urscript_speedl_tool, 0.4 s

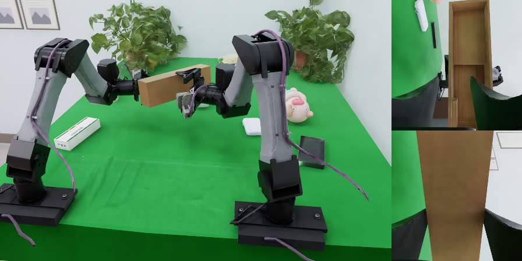R -59 402 1022, -92 0 38, 0 -100 0, 83. L -130 435 1070, 100 0 7, 0 -100 0, 51. Camera 584, 0 49 87, 100 1 0

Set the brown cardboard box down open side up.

speedl(in_tool([0.001, -0.002, 0.000, 0.00, 0.02, 0.00]), a=5) # right
rq_move(130) # right
speedl(in_tool([0.001, 0.003, 0.000, 0.00, 0.01, -0.01]), a=5) # left
rq_move(108) # left
